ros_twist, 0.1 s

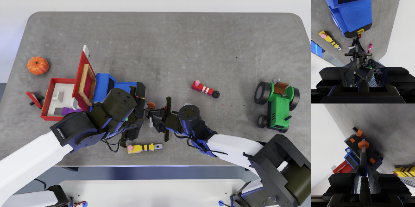R 294 10 102, 46 79 -39, -69 4 -72, 17. L 244 23 238, 45 -47 -76, 77 -22 60, 42. Camera 9 -5 835, 41 -1 -91, -1 -100 1

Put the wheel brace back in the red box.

right_twist: {linear: {x: 0.026, y: -0.003, z: 0.025}, angular: {x: 0.04, y: 0.61, z: 0.02}}
right_gripper: {position: 0.000}
left_twist: {linear: {x: 0.000, y: 0.000, z: 0.000}, angular: {x: 0.00, y: 0.00, z: 0.00}}
left_gripper: {position: 0.042}
